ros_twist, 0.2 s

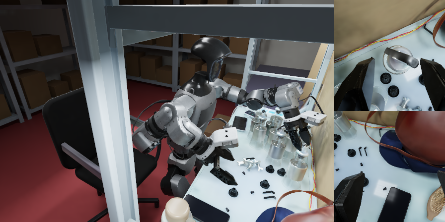R 230 -279 223, 70 33 -63, 37 -93 -8, 80. L 392 19 180, 54 -21 -82, -38 -92 -1, 51. Camera 307 -717 610, -48 75 -46, 84 54 0

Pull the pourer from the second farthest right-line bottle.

right_twist: {linear: {x: 0.000, y: 0.000, z: 0.000}, angular: {x: 0.00, y: 0.00, z: 0.00}}
right_gripper: {position: 0.080}
left_twist: {linear: {x: -0.045, y: 0.088, z: 0.131}, angular: {x: -0.03, y: -0.05, z: -0.50}}
left_gripper: {position: 0.046}
